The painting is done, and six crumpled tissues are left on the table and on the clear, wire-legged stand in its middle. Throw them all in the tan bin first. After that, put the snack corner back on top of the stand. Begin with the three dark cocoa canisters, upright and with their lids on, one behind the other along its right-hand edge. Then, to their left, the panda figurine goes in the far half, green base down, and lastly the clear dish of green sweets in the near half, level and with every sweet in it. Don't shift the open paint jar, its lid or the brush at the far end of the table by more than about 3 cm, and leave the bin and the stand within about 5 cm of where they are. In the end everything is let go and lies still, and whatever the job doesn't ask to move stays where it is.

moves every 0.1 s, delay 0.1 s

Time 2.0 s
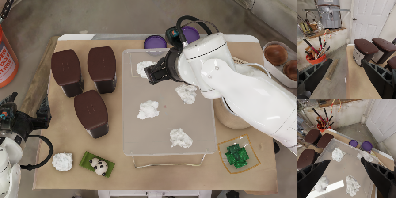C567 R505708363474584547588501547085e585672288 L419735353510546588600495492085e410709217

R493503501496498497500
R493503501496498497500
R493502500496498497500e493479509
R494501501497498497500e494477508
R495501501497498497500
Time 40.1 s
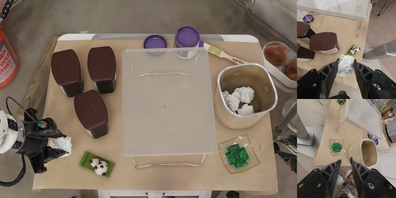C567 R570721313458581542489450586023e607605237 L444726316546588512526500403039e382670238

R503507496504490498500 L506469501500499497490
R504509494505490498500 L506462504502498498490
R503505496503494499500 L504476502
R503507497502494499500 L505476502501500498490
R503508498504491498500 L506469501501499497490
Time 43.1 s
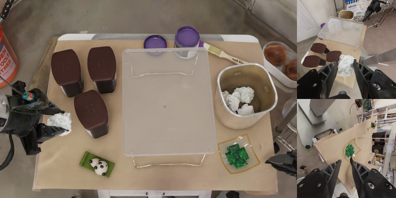C567 R572744309438572530435431532023e620634239 L450692318553583517530500405039e380660242

hold
L503500502500500499490e501501502
L512502509501501496490e503505509
L525505517501502492490e507511519
L538508523500503489490e512515528
L551510528500503487490e517517536
L563512531499503486490e524517542
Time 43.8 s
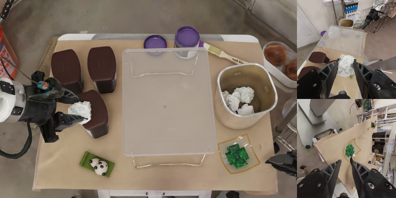C567 R572744309438572530435431532023e620634239 L463694327564575517527499404038e384664251

L573515531498503486490e531516547
L580517530498503487490e537514549
L586519526498502489490e544510548
L589521522498500492490e549506546
L589523517498499495490e554501542
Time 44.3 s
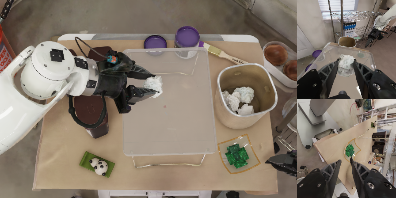C567 R572744309438572530435431532023e620634239 L504701344581556514522492403038e402671275

L585524512499498497490e556497537
L578525509501497500490e556493530
L569526507502496503490e555491524
L558523506504496504490e551489518
L547519505505496504490e544489512
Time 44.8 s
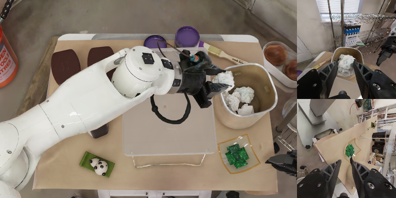C567 R572744309438572530435431532023e620634239 L546712352582553520528493404038e429669293

L536515505504496504490e537491508
L525511504503497503490e528493505
L514506503503499502490e516495502
L504503502e506498501
hold
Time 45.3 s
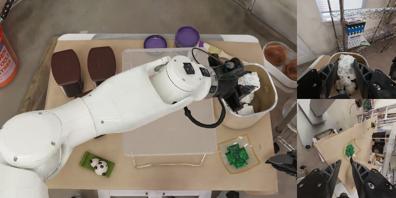C567 R572744309438572530435431532023e620634239 L560717354579556527532500405038e444665297

hold
hold
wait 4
L500494500500500500540
L501488500500500500540
L501490499500500499535
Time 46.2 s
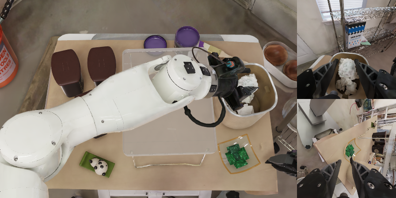C567 R572744309438572530435431532023e620634239 L560716354578556527533500405060e444665297

L500496499500500499515
L500500499499500500505
hold
hold
hold
